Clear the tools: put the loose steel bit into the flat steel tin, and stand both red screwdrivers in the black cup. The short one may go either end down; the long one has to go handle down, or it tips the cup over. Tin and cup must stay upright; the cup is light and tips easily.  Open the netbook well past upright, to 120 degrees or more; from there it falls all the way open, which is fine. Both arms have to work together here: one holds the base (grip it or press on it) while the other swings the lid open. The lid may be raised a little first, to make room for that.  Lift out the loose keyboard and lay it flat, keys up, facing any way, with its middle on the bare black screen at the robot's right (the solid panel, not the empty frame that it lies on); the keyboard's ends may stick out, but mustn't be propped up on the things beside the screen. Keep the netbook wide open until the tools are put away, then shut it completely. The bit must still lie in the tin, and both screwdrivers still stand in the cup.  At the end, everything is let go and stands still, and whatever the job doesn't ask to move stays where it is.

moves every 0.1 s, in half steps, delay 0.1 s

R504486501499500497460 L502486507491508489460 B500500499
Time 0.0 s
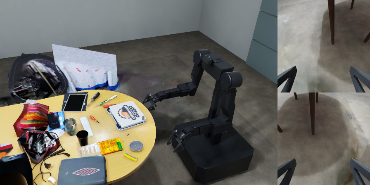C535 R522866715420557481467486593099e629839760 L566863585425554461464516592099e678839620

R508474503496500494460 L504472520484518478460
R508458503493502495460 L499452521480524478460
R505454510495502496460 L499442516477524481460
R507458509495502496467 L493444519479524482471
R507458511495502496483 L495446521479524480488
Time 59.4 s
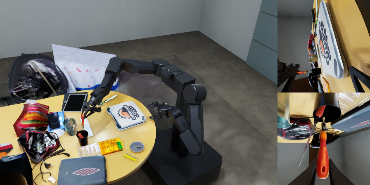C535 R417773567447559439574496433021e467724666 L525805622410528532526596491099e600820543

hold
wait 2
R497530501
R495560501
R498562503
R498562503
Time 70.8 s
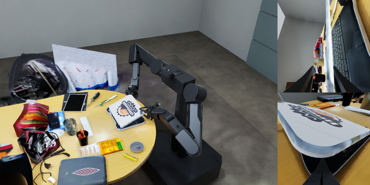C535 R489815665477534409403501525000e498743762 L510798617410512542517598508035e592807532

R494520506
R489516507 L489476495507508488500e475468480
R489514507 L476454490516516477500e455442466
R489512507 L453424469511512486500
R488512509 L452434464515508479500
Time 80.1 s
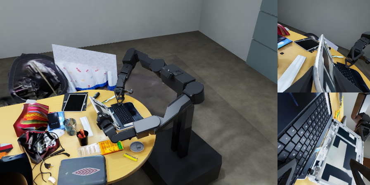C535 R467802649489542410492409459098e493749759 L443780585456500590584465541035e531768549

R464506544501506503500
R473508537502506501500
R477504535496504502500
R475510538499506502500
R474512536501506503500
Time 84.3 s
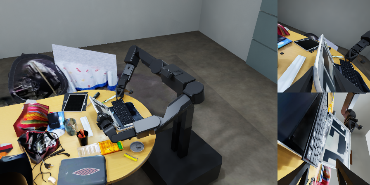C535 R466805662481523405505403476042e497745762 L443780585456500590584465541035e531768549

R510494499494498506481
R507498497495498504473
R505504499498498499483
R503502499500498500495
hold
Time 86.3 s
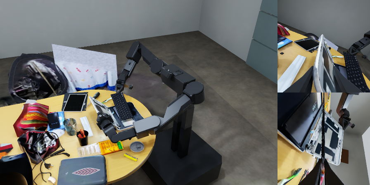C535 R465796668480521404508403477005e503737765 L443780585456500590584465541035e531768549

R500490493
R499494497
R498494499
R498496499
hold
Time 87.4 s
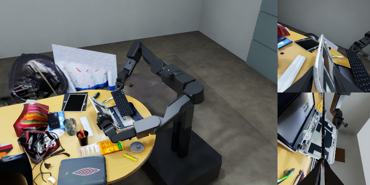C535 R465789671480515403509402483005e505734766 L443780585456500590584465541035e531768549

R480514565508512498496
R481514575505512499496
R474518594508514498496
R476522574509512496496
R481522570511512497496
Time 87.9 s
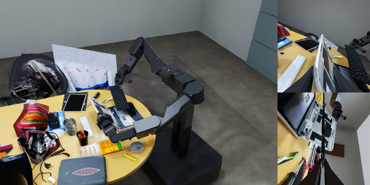C535 R461787684474515405509402482005e511728767 L443780585456500590584465541035e531768549

R483514578507512497496
R478516599509516496496
R483520574511512497496
R485520571511510497496
R485514580507510497496
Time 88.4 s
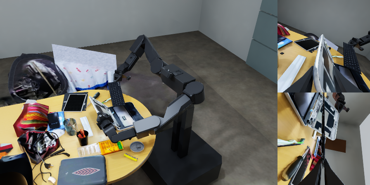C535 R457787697469516406508402481005e514724767 L443780585456500590584465541035e531768549

R475514599509516496496e502476492
R483516574511512497496e500480493
R479518566511512497496
R465506570507512500496
R454508584509516501496
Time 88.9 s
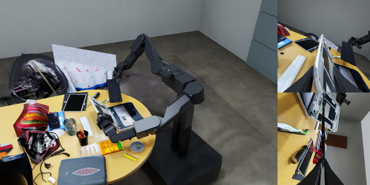C535 R453788711463517409505402480005e514722767 L443780585456500590584465541035e531768549

R472514562508512498496
R460514539508512498496
R438512526505516499496
R421506522502518504496
R421504506501514503496
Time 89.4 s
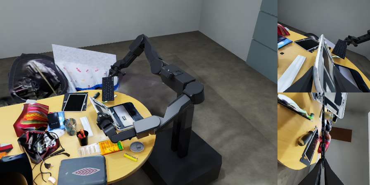C535 R442790720453521414500403477005e513724767 L443780585456500590584465541035e531768549

R421506495503514502496
R422502486502514504496
R453500493502506504496
R452500494502506504496
R436506494503512502496
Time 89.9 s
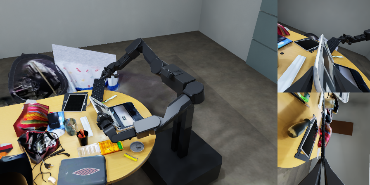C535 R426791716445520419497403477005e507731766 L443780585456500590584465541035e531768549

R424504482502512504496
R453504488502506504496
R449498495502508504496
R436504494503512502496
R420498485501512505496
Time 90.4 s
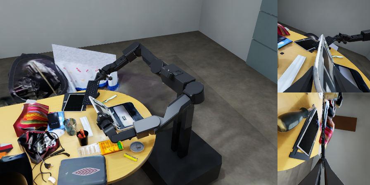C535 R413793711439521424495403477005e502738764 L443780585456500590584465541035e531768549

R451504489501506503496
R450502498501510503496
R436508498504514500496
R421504487502516504496
R451504489501510503496
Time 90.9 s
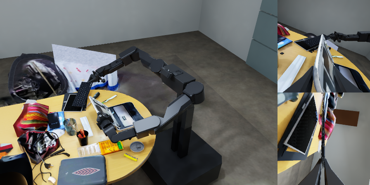C535 R399794706433521429494403477005e495747760 L443780585456500590584465541035e531768549

R459522499503506502496
R448538508505506503496
R437548504502508501496
R462548501503506499496e476546474
R483538516504506500496e493532489
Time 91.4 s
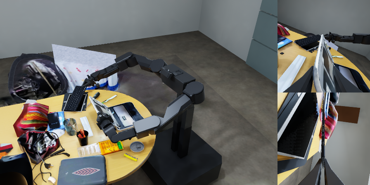C535 R388801700431519430495403478005e488756754 L443780585456500590584465541035e531768549

R496536526
R498540529507504497496
R498526520511504490514
R500524516517504480513
R497512510520504475525
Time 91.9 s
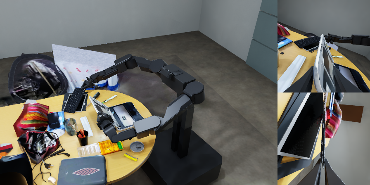C535 R386807701430526433489404475011e486759752 L443780585456500590584465541035e531768549

R493500503521504473516
R495506504521502473521
R494518506521502473514
R491526506522504471512
R488534500522504471506
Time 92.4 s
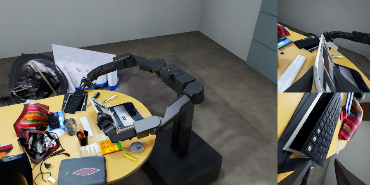C535 R385809701439554441465416460043e484755750 L443780585456500590584465541035e531768549

R487534506522506471500
R487536513522508471500
R493532519515506483500
R496528521508504495500
R510526537507504497500
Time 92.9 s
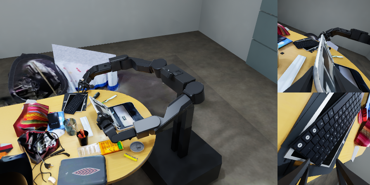C535 R384814698451571450449430450047e478755742 L443780585456500590584465541035e531768549

R520526545505504496500
R530522551505504496500
R539522559508504495500
R543500556507502497507
R546484551505502496507
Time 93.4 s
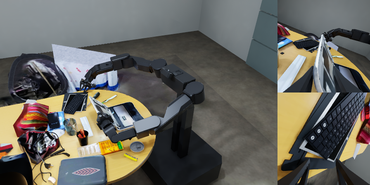C535 R387814704450572451449430450048e481753747 L443780585456500590584465541035e531768549

R540452543504502498510
R532424536503500499507
R515438518
R502470513
R505510515
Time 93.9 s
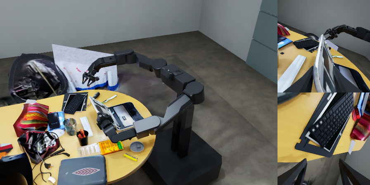C535 R394801709450571451448430451059e488748754 L443780585456500590584465541035e531768549

R505514515505502496500
R505512515
R503508511
R501504510
R499502509
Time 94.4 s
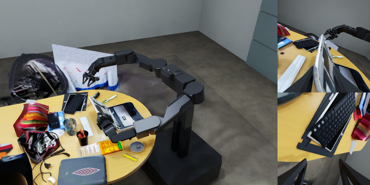C535 R394802710451573452448431450059e488748755 L443780585456500590584465541035e532768548

R500502504
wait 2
L528480515492500516500
L555462529486498531500
L586434531488508539500
L586440540481508540500
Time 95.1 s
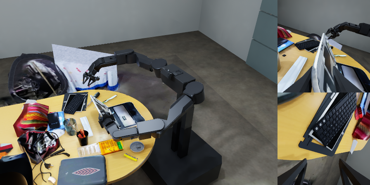C535 R395802711451573452447432450059e489748755 L446779588453503588586477546035e538769541

L561454539492510525500
L558466539488510521500
L558476532474502524500
L579472536472504527500
L581474537472504527500
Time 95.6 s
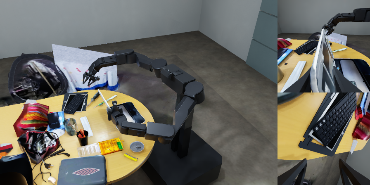C535 R395802711451573452447432450059e489748755 L458773594454509588589502546035e550771531

L579482540470504526500
L576488541472502527500e545522480
L573494537471502529500e544528485
L573498537474500528500
L569502532474498528500
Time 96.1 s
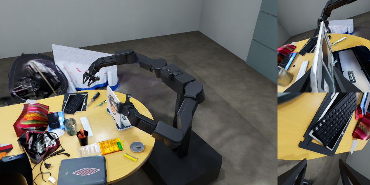C535 R395802711451573452447432450059e489748755 L475771602448523582583538542035e563775525

L572504532474498528500
L569512532475496527500
L568516534474496528500
L567520533474494528500
L565522532476494528500
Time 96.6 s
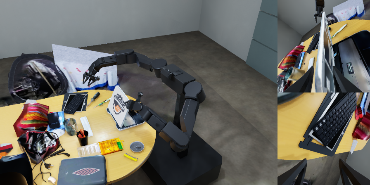C535 R395802711451573452447432450059e489748755 L488776608436529571567567533035e572781523

L564526529476494528500
L561532527477492526500
L558538528479492527500e537556515
L559548531480492525500e539564521
L554552530484490523500
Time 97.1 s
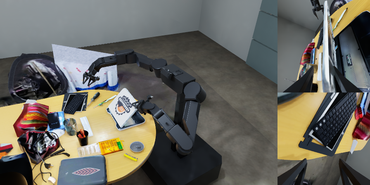C535 R395802711451573452447432450059e489748755 L498784613421524556541589521035e580792525

L552552529481490524500
L549558527483488525500
L545560527486488524500
L541552532486494503518
L537536536487500490518
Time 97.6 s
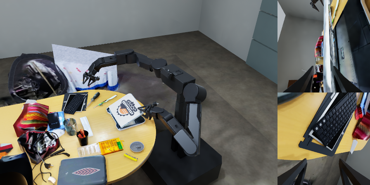C535 R395802711451573452447432450059e489748755 L508799617409515539519598506039e590808533

L524502533485500498529
L520496540487500499520
L517498541491502499527
L513500533494502499518
L507500523494502499521
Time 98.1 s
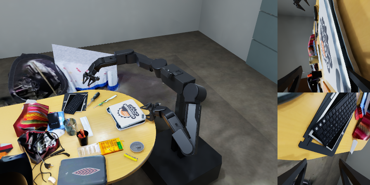C535 R395802711451573452447432450059e489748755 L513806622409526533526596494082e586812537

L504498521497504498513
L512496512499504502507
L517500506
L535496496e518486483
L548490489e526482476
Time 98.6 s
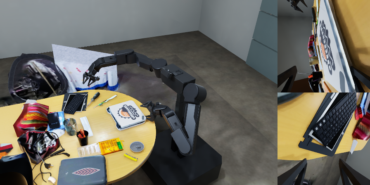C535 R395802711451573452447432450059e489748755 L515806625409527533526596491099e583812538

L557470471
L558450462
L545426441
L527442428499498506500
L519452437488502497500e285104449
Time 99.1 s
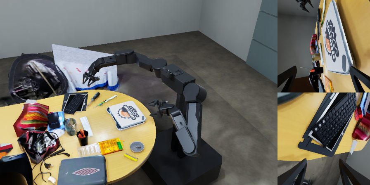C535 R394802710451573452447432449059e489748755 L525796619409523535523597496099e584797528

L519480441489494491500e344202492
L515490464489498491500e386294515
L510498476488502493500e437376515
L509502494492504498500
R502504501 L507504504
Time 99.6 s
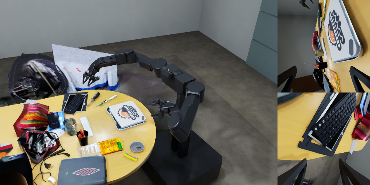C535 R395802710451573452447432449059e489747755 L526791611409526532524597491099e560751522

L505502503
hold
L503500502
hold
hold
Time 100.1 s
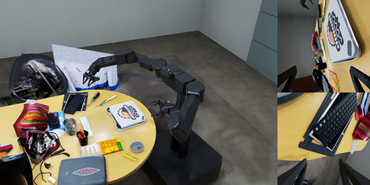C535 R395802710451573452447432449059e489747755 L527792611409526532525596491099e560752522

hold
hold
hold
hold
hold
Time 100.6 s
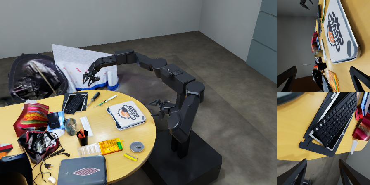C535 R395802710451573452447432449059e489747755 L527792611409527532525596491099e560752522

hold
hold
hold
hold
hold
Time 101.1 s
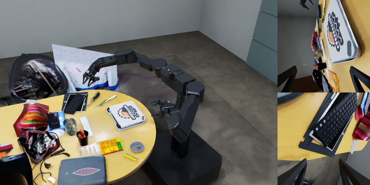C535 R395802710451573452447432449059e489747755 L527792611409527532525596491099e560752522

done
